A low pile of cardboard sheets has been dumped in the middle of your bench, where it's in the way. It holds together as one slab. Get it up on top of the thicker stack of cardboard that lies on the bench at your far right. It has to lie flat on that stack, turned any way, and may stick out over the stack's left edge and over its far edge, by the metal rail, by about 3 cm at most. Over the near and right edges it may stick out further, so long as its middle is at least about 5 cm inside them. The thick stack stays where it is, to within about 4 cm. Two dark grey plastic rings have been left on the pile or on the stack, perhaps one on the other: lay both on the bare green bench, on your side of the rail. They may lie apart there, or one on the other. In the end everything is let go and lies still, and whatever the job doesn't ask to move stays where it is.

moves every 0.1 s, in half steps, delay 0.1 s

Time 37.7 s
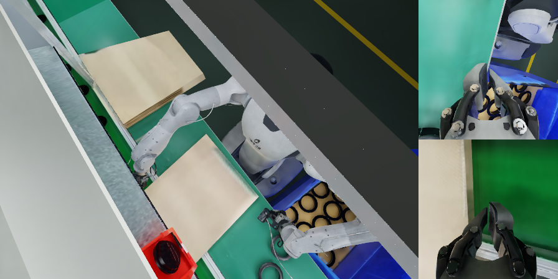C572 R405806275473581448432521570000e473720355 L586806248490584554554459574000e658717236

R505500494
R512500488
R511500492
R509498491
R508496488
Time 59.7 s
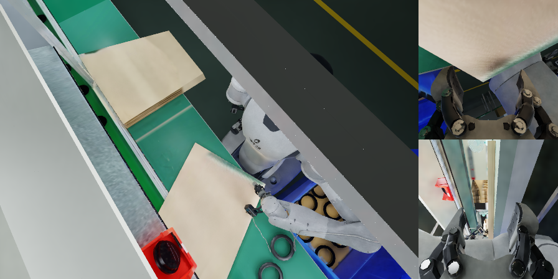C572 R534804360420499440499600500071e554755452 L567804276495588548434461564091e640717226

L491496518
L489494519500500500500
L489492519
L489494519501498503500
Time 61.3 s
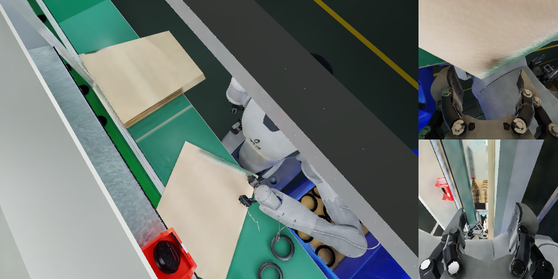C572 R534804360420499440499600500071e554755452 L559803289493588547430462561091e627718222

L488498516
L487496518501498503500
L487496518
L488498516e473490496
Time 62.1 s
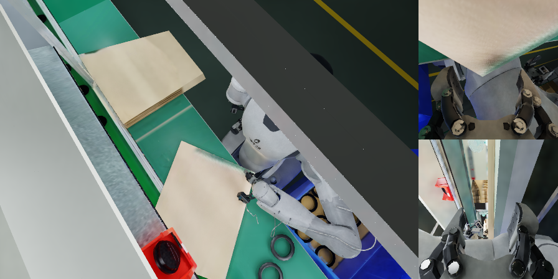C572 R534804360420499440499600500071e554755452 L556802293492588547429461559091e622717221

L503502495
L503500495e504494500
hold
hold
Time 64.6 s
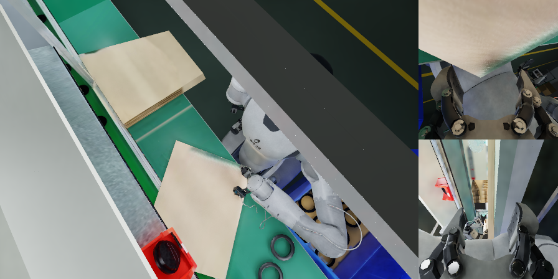C572 R534804360420499440499600500071e554755452 L551803300491588547427462557091e607713221

L487498509
L486498511
L486496511
L486498511e480486506
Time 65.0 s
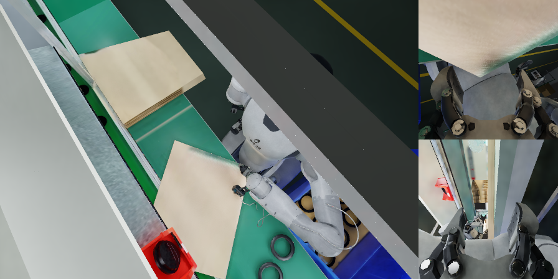C572 R534804360420499440499600500071e554755452 L549803302491588547426463556092e604712222

L486498511501498503500e478484505
L487498509
L487498509
L484498506
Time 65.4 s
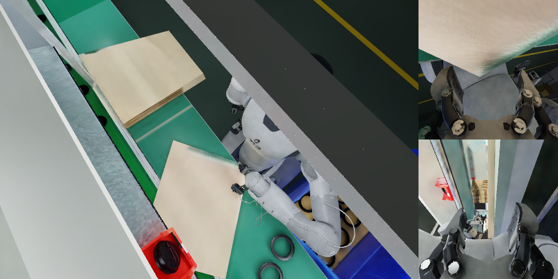C572 R534804360420499440499600500071e554755452 L548803304491588547426462555092e600710222

L483498503500498504500
L482498505
L482496509e480490506
L481496511e477490507
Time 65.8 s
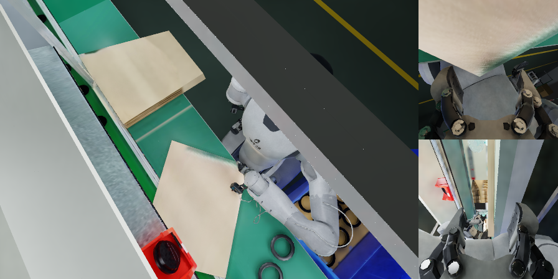C572 R534804360420499440499600500071e554755452 L546803305490588547425462555092e598710223

L485498508499498502500
L485498508
L484498510
L484498510
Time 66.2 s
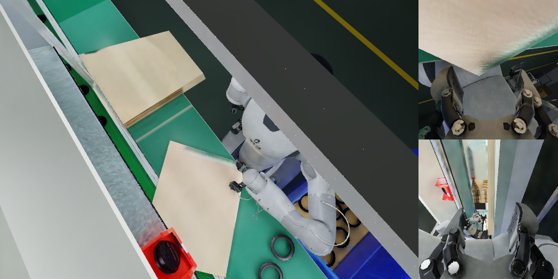C572 R534804360420499440499600500071e554755452 L544802307490588547425462554092e595709224

L483496512501498503500
L483496512
L485496513
L486498511498498504500
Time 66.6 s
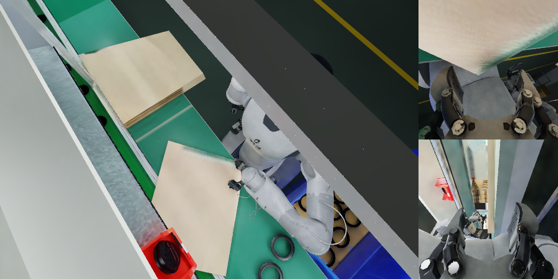C572 R534804360420499440499600500071e554755452 L543802309489588547424462553092e592709224

L485498513
L484498515
L500500500500500500500
hold
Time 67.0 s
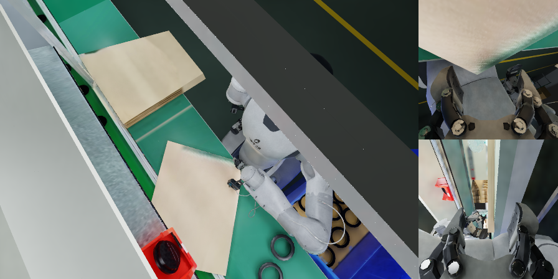C572 R534804360420499440499600500071e554755452 L542802310489588546424463553091e591709225

L496502503
hold
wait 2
L503478495
L503454488
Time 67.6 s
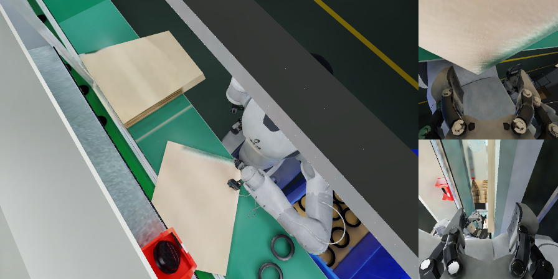C572 R534804360420499440499600500071e554755452 L542801310489588546424463553091e592708225

L494434462496502505536
L485426438494504508536
L473452425491506514525
L468482427491506514507e539472501
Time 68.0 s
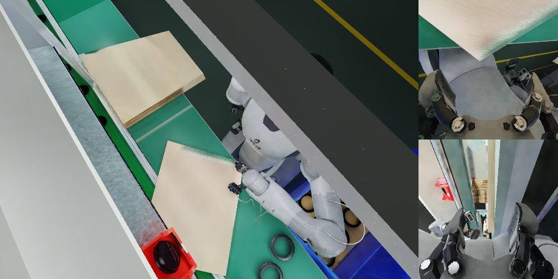C572 R534804360420499440499600500071e554755452 L541790301488589544427462557122e601702224

L472500429492506512500e527476504
L482500449494504508500
L484502450495502506500
L475502440493506510500
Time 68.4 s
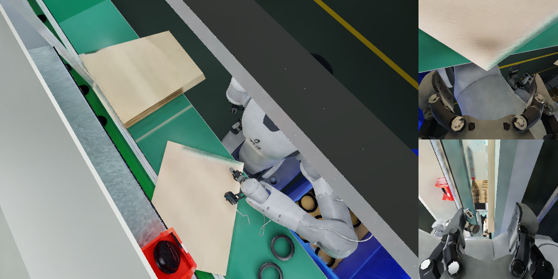C572 R534804360420499440499600500071e554755452 L536789289483590540433459562126e607698224

L470502428490506511500
L481500451495502506500
L481502451495502506500
L475502440493506510500
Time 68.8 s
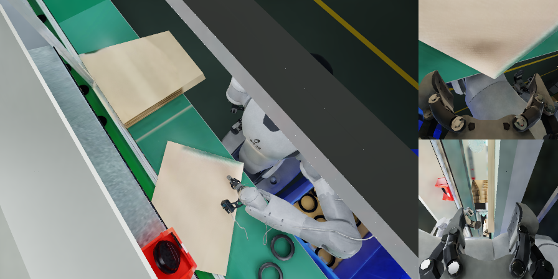C572 R534804360420499440499600500071e554755452 L532789278478590537438458567126e610698224

L472502429492506512500
L481502451494504508500
L482502449494504508500
L477502441493506510500
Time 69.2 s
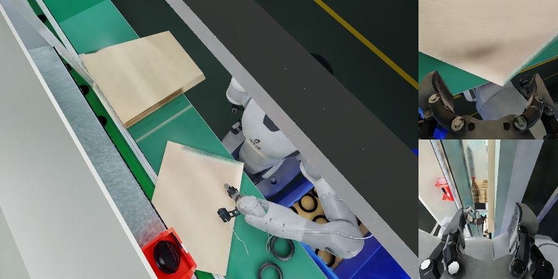C572 R534804360420499440499600500071e554755452 L527790267473590533445457572126e611698224

L472502427492506512500e512516494
L483502452495504506500e509516495
L480502453495502506500
L476502442493506510500
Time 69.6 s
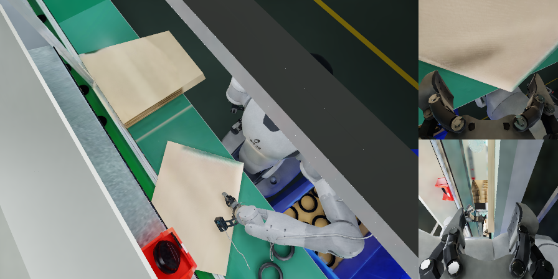C572 R534804360420499440499600500071e554755452 L522790256469590530451457576126e613700223

L472502429492506512500
L485504453495504506500
L483504452495504506500
L479506441493508510500e498520495
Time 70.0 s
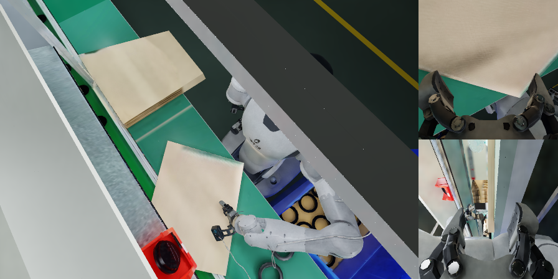C572 R534804360420499440499600500071e554755452 L517790245463589528458458580126e613701223

L474506428490506511500e498524495
L482504454497502507500
L480502453497504507500
L476502442493508510500
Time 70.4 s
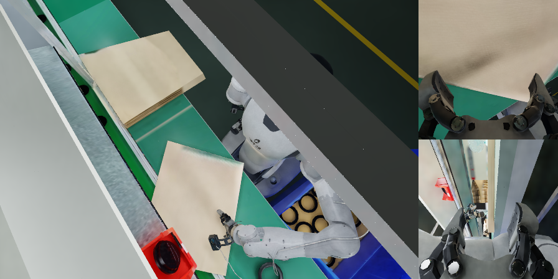C572 R534804360420499440499600500071e554755452 L513791234459587525465459584126e612703222

L472502427490506511500
L483504452495504506500
L483504452495504506500
L476504442493508510500
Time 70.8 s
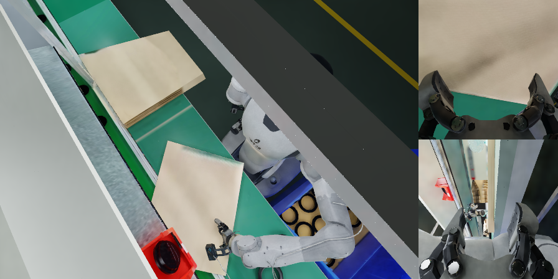C572 R534804360420499440499600500071e554755452 L508791223454586523472461588126e609705222

L472504429492506512500e484528497
L481502451494502508500e491524496
L480502453494504508500
L475502442493508510500
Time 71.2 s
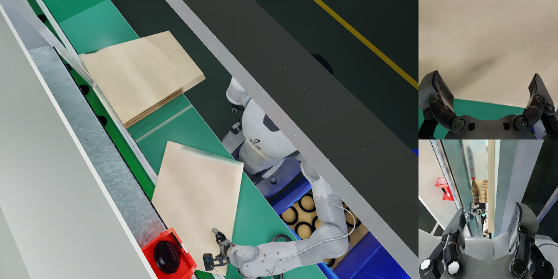C572 R534804360420499440499600500071e554755452 L504791212449584522479464591126e606709222

L472504427492506512500
L482504449494502508500
L484504450494504508500
L475504442493508510500
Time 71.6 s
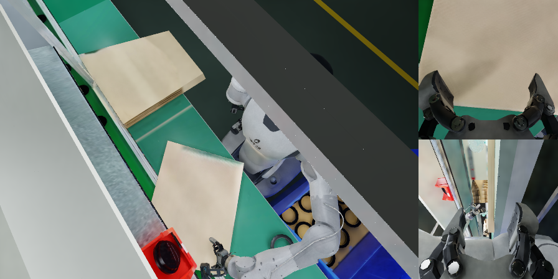C572 R534804360420499440499600500071e554755452 L499791201444581520486467593126e600713222

L472506427490506511500
L482504449493502506500e471534506
L484518464496500505500e472540509
L480528473498502508500
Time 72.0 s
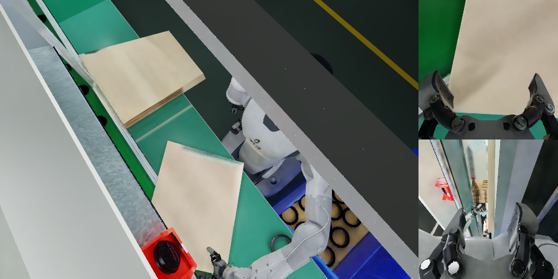C572 R534804360420499440499600500071e554755452 L495792190441578519492471595126e592719224

L483534474497502505500
L490526475
L491522487
L495522496
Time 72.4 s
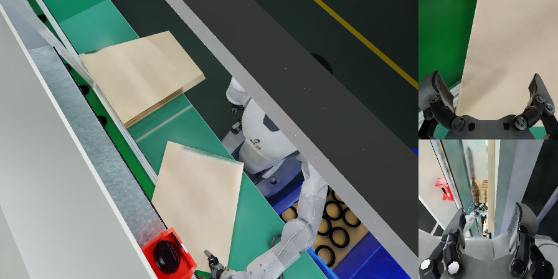C572 R534804360420499440499600500071e554755452 L492797186438576519494472596126e585726226

L497520501
L497516501
L497516501
L498516499
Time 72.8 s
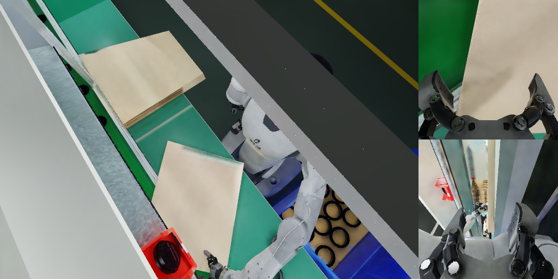C572 R534804360420499440499600500071e554755452 L491801186438577519494472596126e583729228

L497516501
L497510501
L498504499
L500500500
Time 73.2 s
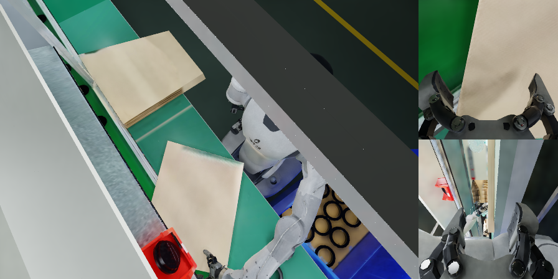C572 R534804360420499440499600500071e554755452 L490803186438577519494472596126e581731229

hold
hold
hold
L500498496
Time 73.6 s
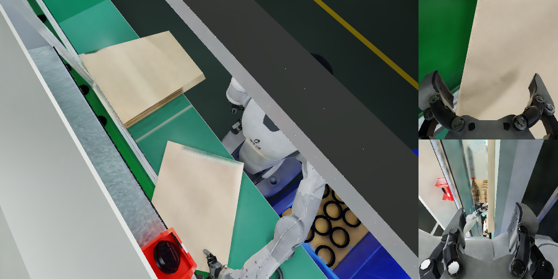C572 R534804360420499440499600500071e554755452 L490803186438576519494472596126e581731229

hold
hold
L500502504
L500502504
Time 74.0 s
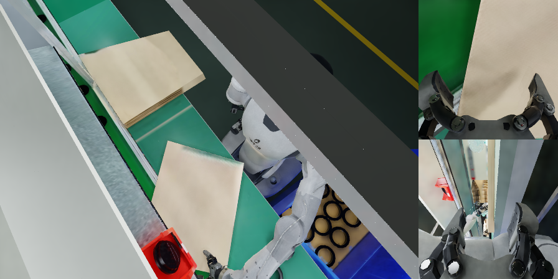C572 R534804360420499440499600500071e554755452 L490803186438577518494472596126e581731229

hold
hold
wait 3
L501500503
L503500508
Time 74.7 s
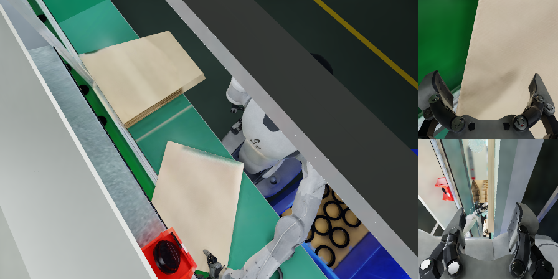C572 R534804360420499440499600500071e554755452 L490803186438576519494472596126e582731229

L506500512
L508500515
L518498517
L528498520
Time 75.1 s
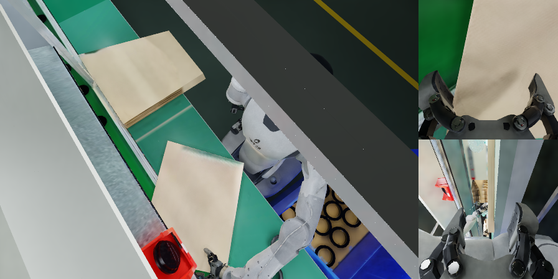C572 R534804360420499440499600500071e554755452 L492803188438576518494472596126e586728226

L527496522502502496500
L522498528503502493500
L519502531503502493500
L518504533503502493500
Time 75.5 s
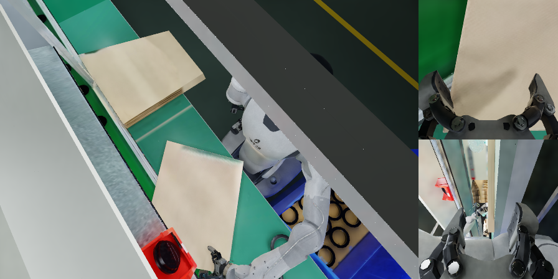C572 R534804360420499440499600500071e554755452 L496802191440578518492472596126e593723223

L517504535503502493500
L516504536503502493500e525498494
L516506536505502494500e525500494
L515506538507502494500
